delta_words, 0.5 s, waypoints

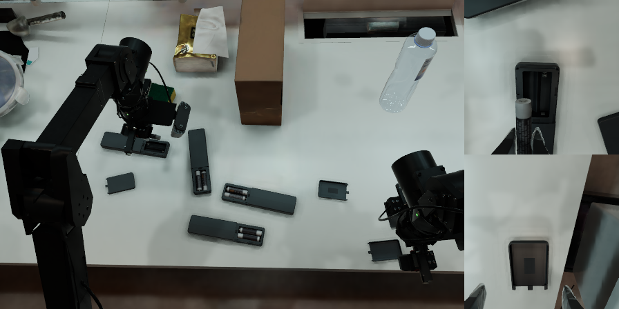R 258 805 199, 0 100 -2, 8 -2 -100, 55. L -229 806 439, 0 100 -1, -17 -1 -98, 9. Camera 864, -5 90 43, 100 6 0

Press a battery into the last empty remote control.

R right 0 tipaway 0 close 1 L left 1 down 8 cw 1 close 9
